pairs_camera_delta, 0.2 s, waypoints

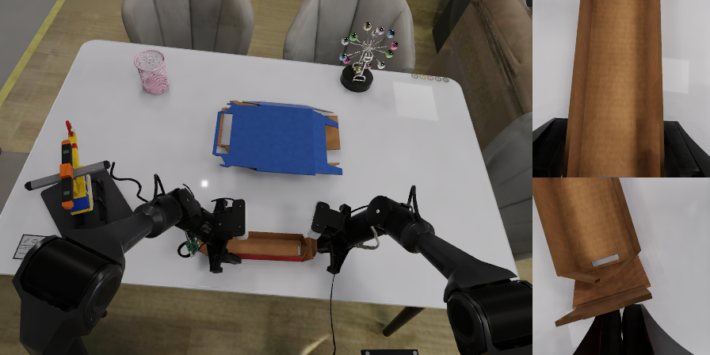R 128 157 826, -45 41 79, 28 -78 56, 0. L -70 153 820, 46 45 76, -2 86 -51, 56. Camera 814, 9 -51 -86

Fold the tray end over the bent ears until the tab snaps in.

R: position x=+1 y=-1 z=-9 rotation rx=-9.3 ry=+11.8 rz=+14.7 | L: rotation rx=+0.1 ry=+0.1 rz=+0.1 grip=-1
